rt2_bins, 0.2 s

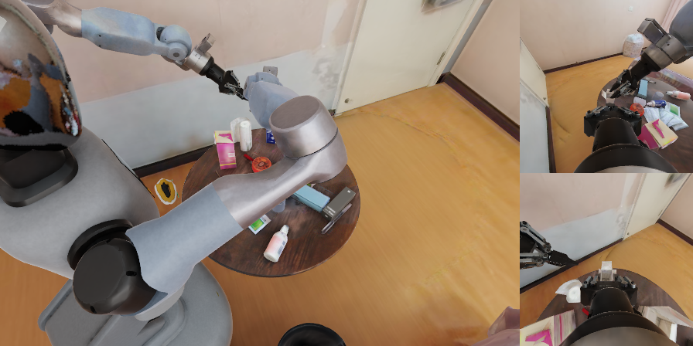R 625 110 127, 46 33 -82, 59 -81 1, 38. L 586 183 178, 46 -61 -65, -80 -60 1, 0. Camera 54 -456 870, 40 44 -80, 74 -67 -1

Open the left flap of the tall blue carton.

0 128 128 128 128 128 128 160 128 128 128 128 128 128 255
